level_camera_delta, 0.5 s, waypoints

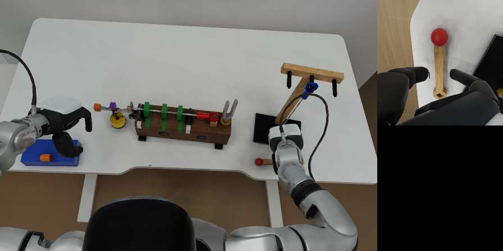R 314 838 321, 23 96 -18, -4 19 98, 31, tips -10 88 192, -12 136 195, -17 98 120, -37 101 116, -58 102 120. L -234 724 324, 19 98 -6, 25 1 97, 46, tips -6 73 201, -4 134 205, 5 92 125, 26 97 121, 46 100 126. Camera 868, 5 89 45, 100 -5 0

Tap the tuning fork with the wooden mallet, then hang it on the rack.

R505511497508504532499t500501500i500499500 L500500500500500500504t500500500i500499500l500500500
